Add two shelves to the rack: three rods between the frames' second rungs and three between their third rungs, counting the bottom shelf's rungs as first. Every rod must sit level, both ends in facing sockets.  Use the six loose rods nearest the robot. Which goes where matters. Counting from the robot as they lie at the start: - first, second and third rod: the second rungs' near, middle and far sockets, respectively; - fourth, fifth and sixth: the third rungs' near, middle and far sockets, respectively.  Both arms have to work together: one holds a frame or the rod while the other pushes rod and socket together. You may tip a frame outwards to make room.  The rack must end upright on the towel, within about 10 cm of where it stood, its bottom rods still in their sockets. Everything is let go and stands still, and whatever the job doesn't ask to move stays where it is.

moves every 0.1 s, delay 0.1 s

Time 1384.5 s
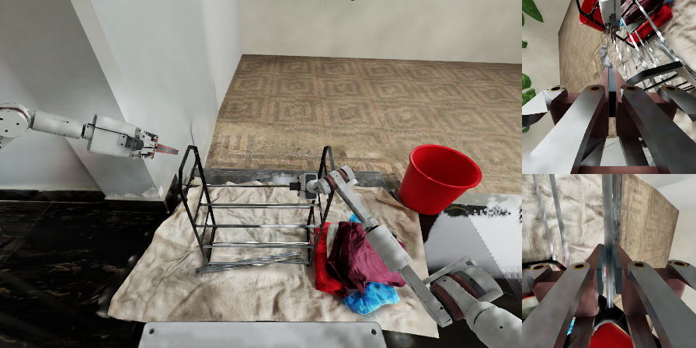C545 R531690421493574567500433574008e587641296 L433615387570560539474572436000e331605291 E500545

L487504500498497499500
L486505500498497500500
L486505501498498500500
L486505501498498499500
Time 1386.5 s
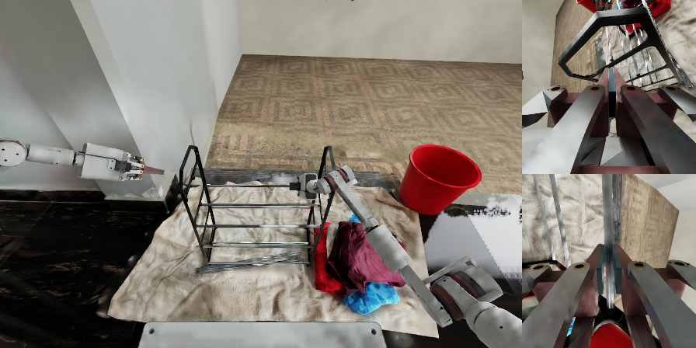C545 R531690421493574567500433574008e587641296 L418636386567562542485566427000e325609277 E500545

L498512498499499500500
L498512499498499500500
L498514499498498500500
L498514499
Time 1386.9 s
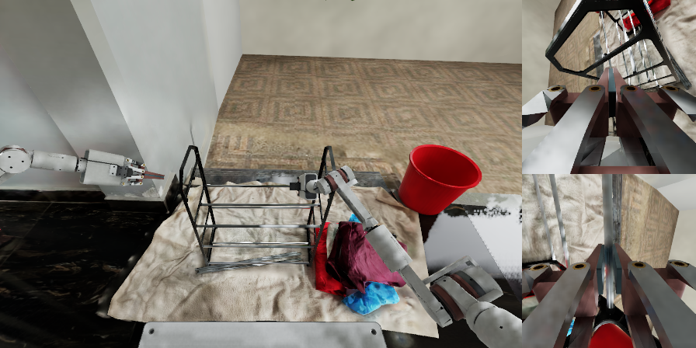C545 R531690421493574567500433574008e587641296 L417641386566562543487565425000e325610275 E500545

L498515498499499499500e498501494
L497515498e497500494
L497516498499498500500
L497514499
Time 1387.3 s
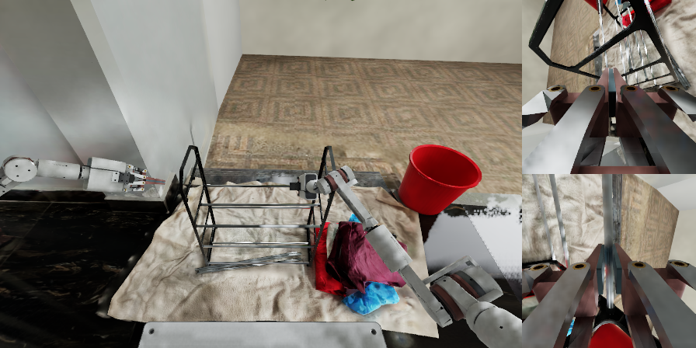C545 R531690421493574567500433574008e587641296 L416647385565562543489565424000e325611273 E500545

L498512498498499500500
L498512499
L498513499499499499500
L498515499499498499500
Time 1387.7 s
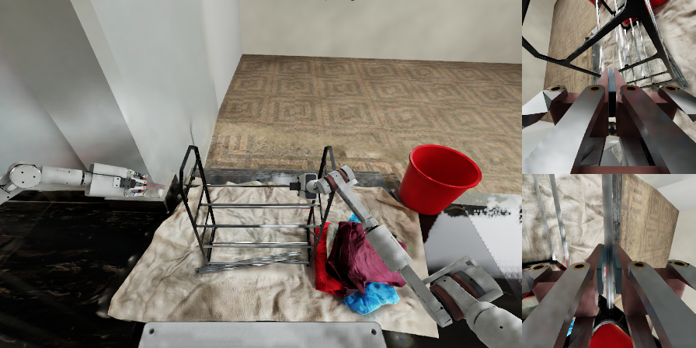C545 R531690421493574567500433574008e587641296 L416652385565563543490563423000e325613272 E500545

L498515498
L498514498499499500500
L497515499498498500500
L497515499
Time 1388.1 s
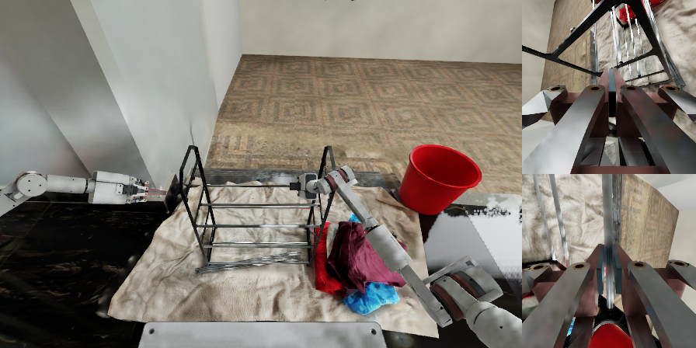C545 R531690421493574567500433574008e587641296 L415658384564563543492562422000e326615270 E500545

L498512499
L498512499499499499500
L498513499499498499500
L497514498
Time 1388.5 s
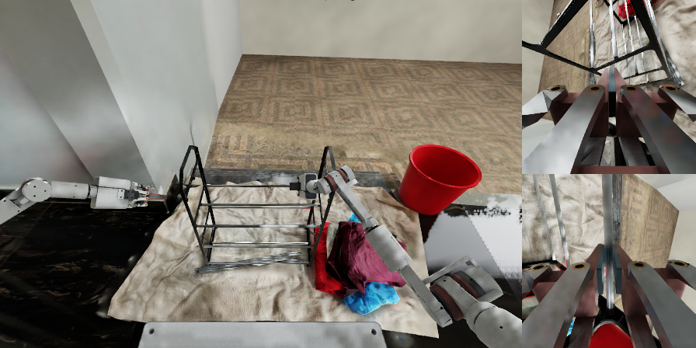C545 R531690421493574567500433574008e587641296 L414664384564563544494561421000e327617268 E500545

L498515498499498500500
L498515499
L498514499498499500500e500501499
L497514498498499499500
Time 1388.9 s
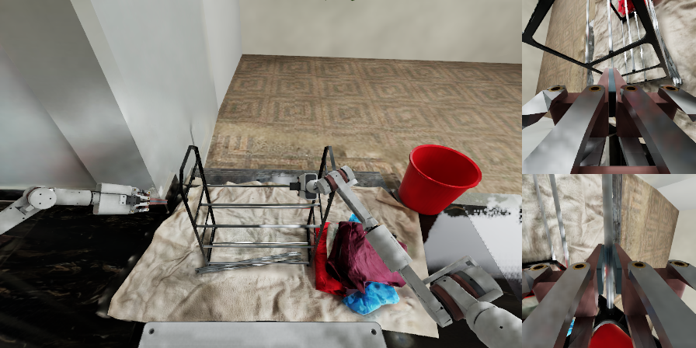C545 R531690421493574567500433574008e587641296 L413670383563564544496560420000e327619267 E500545

L498512498
L499513499499499500500
L499514501
L500515500499498500500
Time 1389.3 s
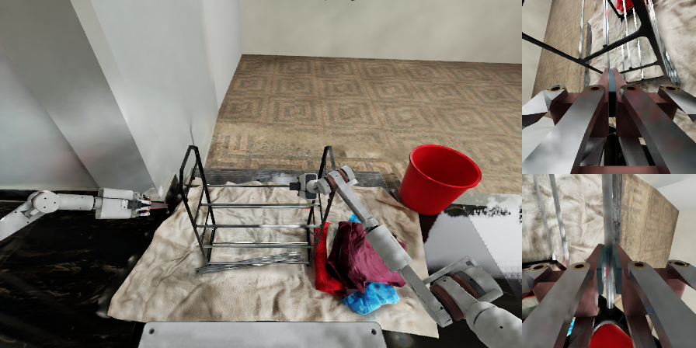C545 R531690421493574567500433574008e587641296 L412675384563564544497559419000e328620266 E500545

L500514500
L500514500
L499514500499499499500
L500514500
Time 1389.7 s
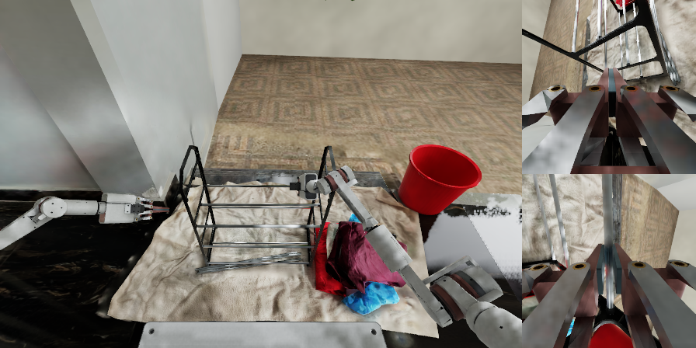C545 R531690421493574567500433574008e587641296 L411681384562564545499558419000e330623266 E500545

L502513502
L504513503
L504513503
L505513503499499500500
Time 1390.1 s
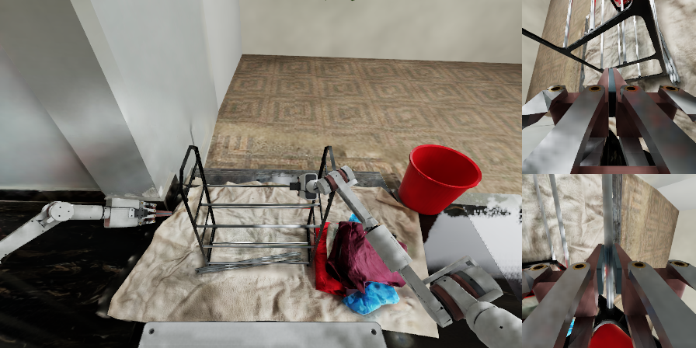C545 R531690421493574567500433574008e587641296 L413687384562564545500557418000e333625266 E500545

L505513504
L505513504
L502508503
L503508502
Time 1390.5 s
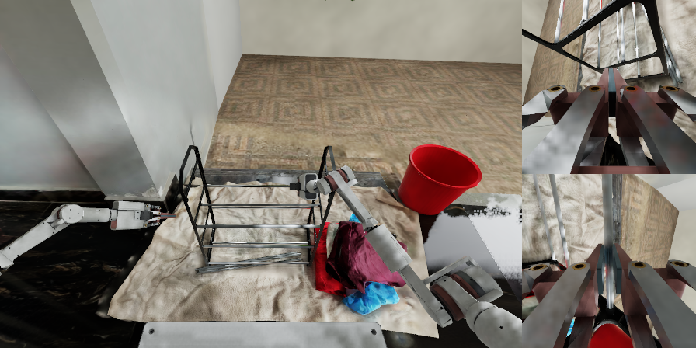C545 R531690421493574567500433574008e587641296 L414691386562565545500557418000e336628268 E500545

L504511504
L505513504
L505512504
L505512504
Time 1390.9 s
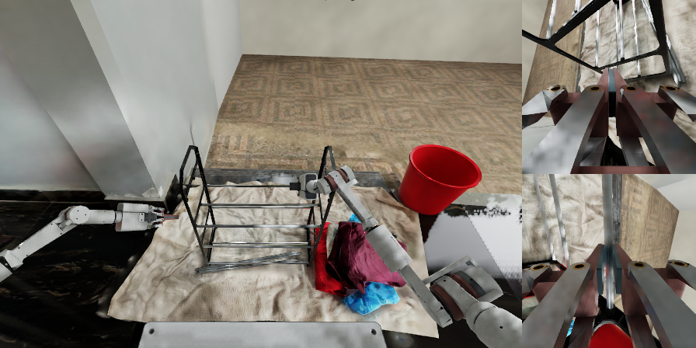C545 R531690421493574567500433574008e587641296 L416696387562564545500557418000e338630269 E500545

L506512504
L504508503
L504508503
L504511504
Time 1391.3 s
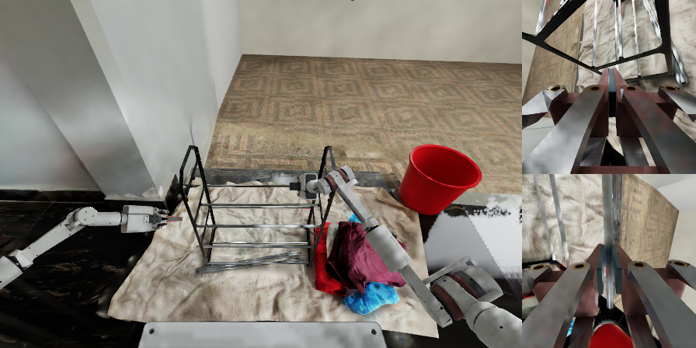C545 R531690421493574567500433574008e587641296 L418701389562565545500557418000e341632270 E500545

L505513504
L505512504
L505512504
L505512504
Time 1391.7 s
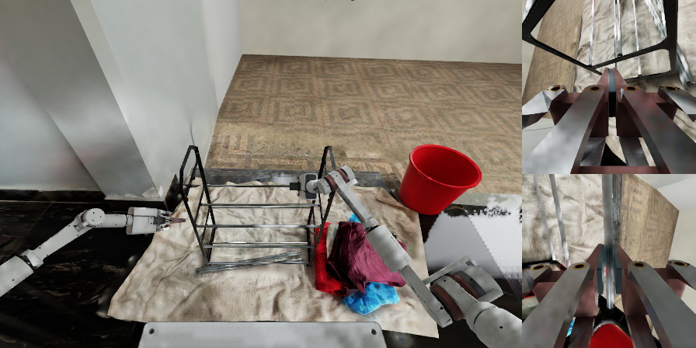C545 R531690421493574567500433574008e587641296 L419706391562565545500557418000e345633272 E500545

L504508503
L504508503
L504511504
L505512504
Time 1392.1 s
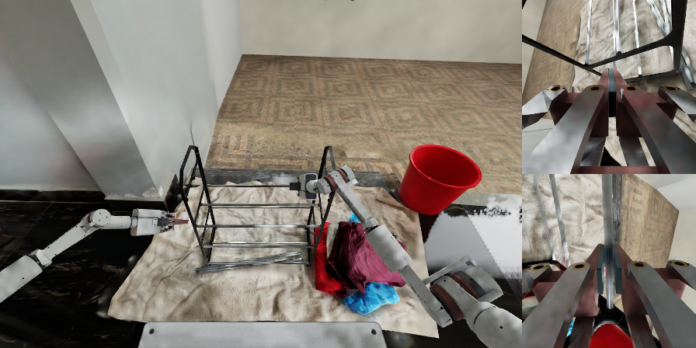C545 R531690421493574567500433574008e587641296 L421710392562565545500557418000e348635274 E500545

L505512504
L505511504
L505510504
L504508503
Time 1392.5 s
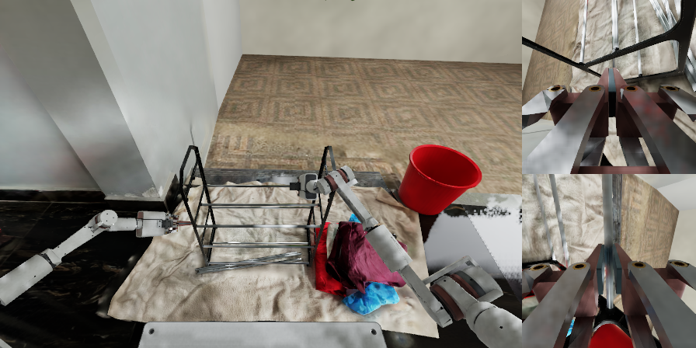C545 R531690421493574567500433574008e587641296 L423715394562565545500557418000e352637276 E500545

L503508503
L503507503
L503506502
L503506502
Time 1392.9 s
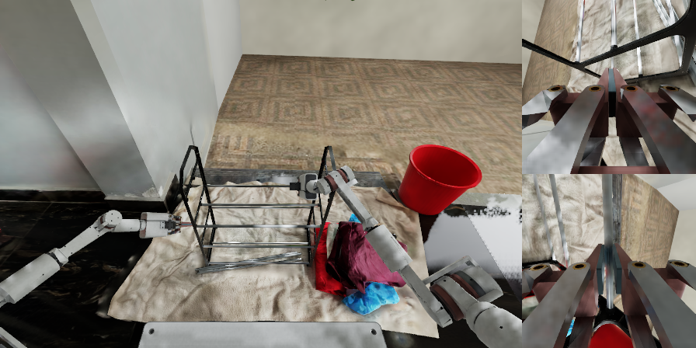C545 R531690421493574567500433574008e587641296 L424718394562565545500557418000e354638278 E500545

L503506502
L502505502
L501504501
L501504501
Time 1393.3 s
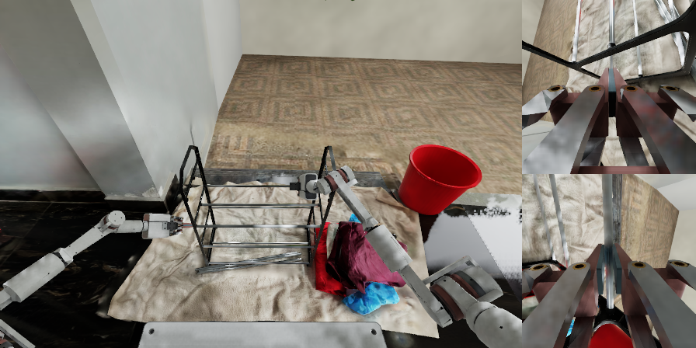C545 R531690421493574567500433574008e587641296 L425720395562565544500557418000e356638279 E500545

L502504501
L502503502
L502503502
L501503501
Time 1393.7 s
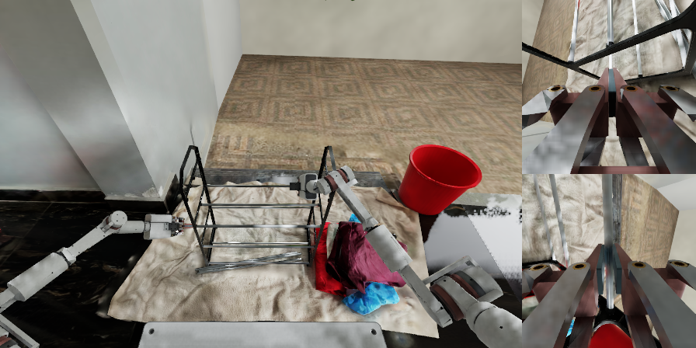C545 R531690421493574567500433574008e587641296 L426722395562565544500557418000e358638279 E500545

L501503501
L501503501
L502503501
L502503502
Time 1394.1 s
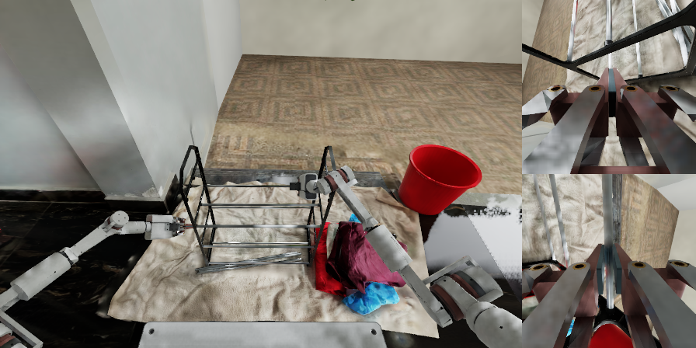C545 R531690421493574567500433574008e587641296 L426723396562565544500557418000e359639280 E500545

L501504502
L501503501
hold
hold
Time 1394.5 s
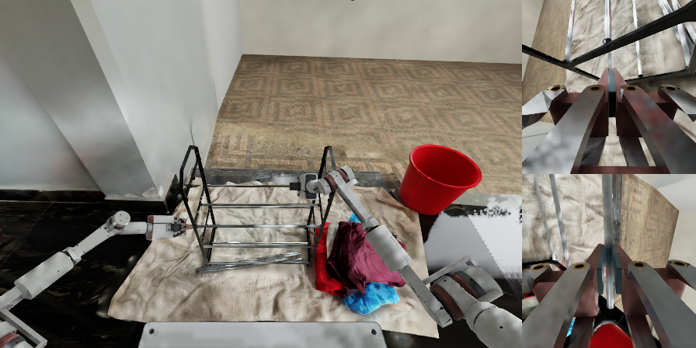C545 R531690421493574567500433574008e587641296 L427724396562565544500557418000e360639281 E500545

hold
hold
R500500500500500500514
R500500500500500500507
hold
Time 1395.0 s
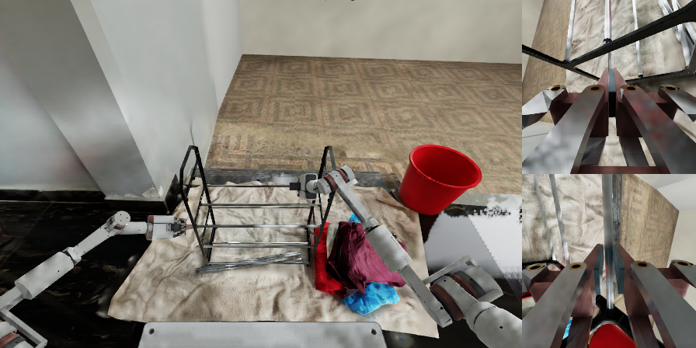C545 R531690421493574567500433574017e587641296 L427724396562565544500557418000e360639281 E500545

hold
hold
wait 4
R500495496
R501491492
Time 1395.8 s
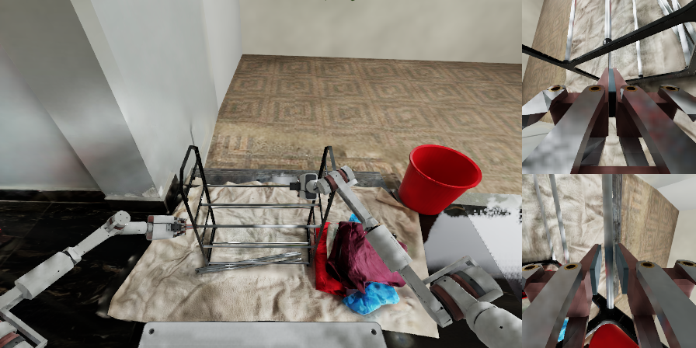C545 R531690420493574567500433575016e587641295 L427724396562565544500557418000e360639281 E500545

R501489491
R501490491
R501493494
R500493493500500500492
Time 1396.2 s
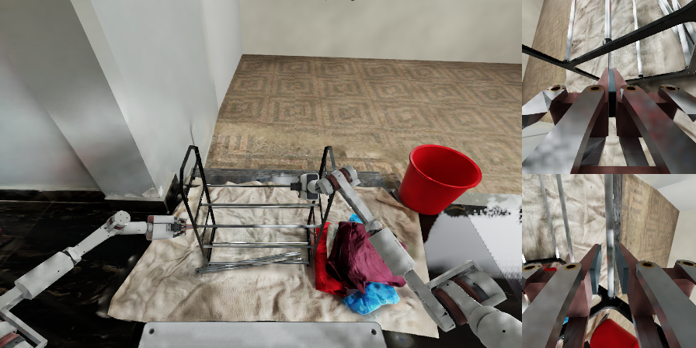C545 R531686417493574567500433574016e588642294 L427724396562565544500557418000e360639281 E500545

R500492491500500500492
R499490490
R500491490
R499491490
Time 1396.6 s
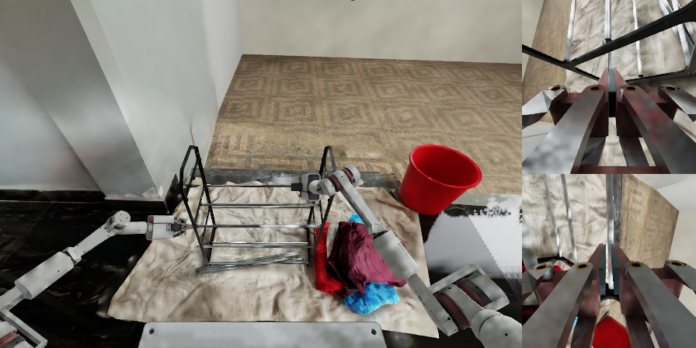C545 R531682413493574567500433574006e589643292 L427724396562565544500557418000e360639281 E500545

R500492492
R499493491
R498492490
R497492489
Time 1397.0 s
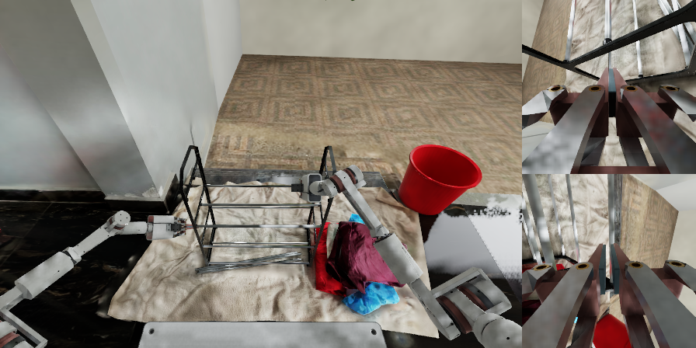C545 R530678409493574567500433574006e590644290 L427724396562565544500557418000e360639281 E500545

R497492489
R497492489
R497492489
R498492489
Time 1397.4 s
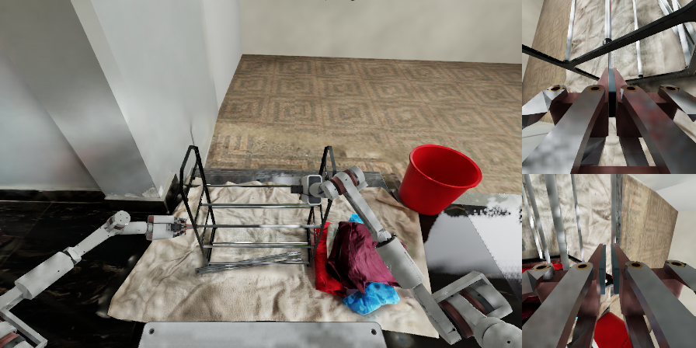C545 R529675404493574567500433574006e590645289 L427724396562565544500557418000e360639281 E500545

R499494493
R498494493
R497493490
R497493489
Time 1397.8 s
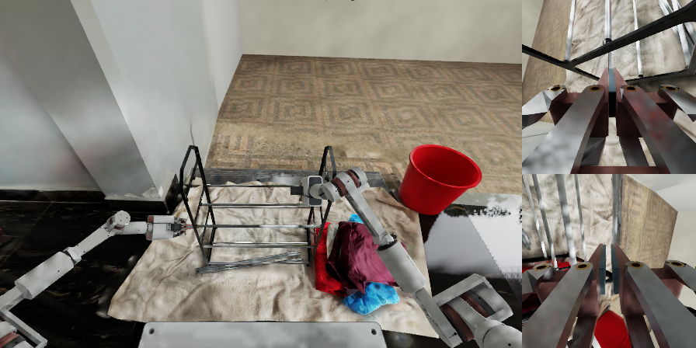C545 R529672400493574567500433574006e590646288 L427724396562565544500557418000e360639281 E500545

R497492489
R497492489
R497492489
R497492489
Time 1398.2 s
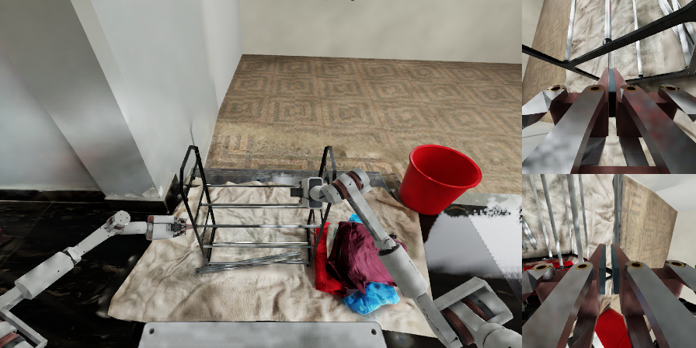C545 R528669395493574567500433574006e590647286 L427724396562565544500557418000e360639281 E500545

R498493491
R499494491500499501495
R499494488500499501495
R500494487
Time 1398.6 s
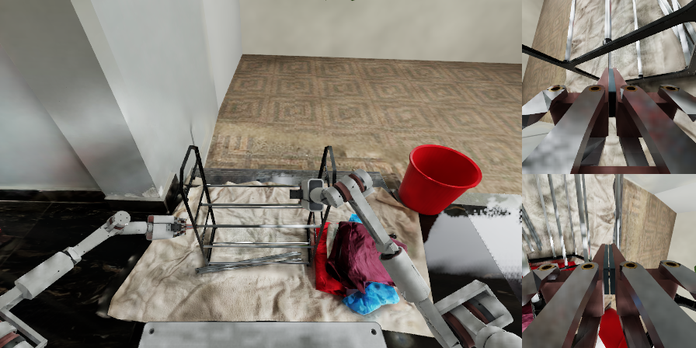C545 R526666391492574567500433574000e590647285 L427724396562565544500557418000e360639281 E500545

R500495487
R500495488
R499494488
R499494488
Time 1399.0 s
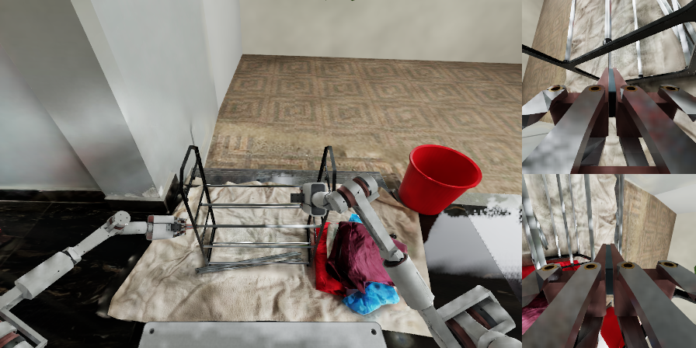C545 R526664385492574566500433575000e590649282 L427724396562565544500557418000e360639281 E500545

R501496487
R504499487500499501500
R505500487
R506500486500500501500
